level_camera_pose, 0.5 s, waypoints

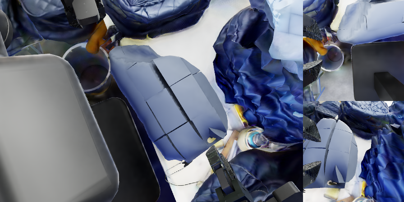R 170 762 -1, -14 67 73, 58 65 -49, 41. L -180 764 365, -3 99 -15, -94 -7 -33, 42. Camera 1001, 0 98 18, 100 0 0
R542690250486567573558565451041 L455691341497599485406493467042

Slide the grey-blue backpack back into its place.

done
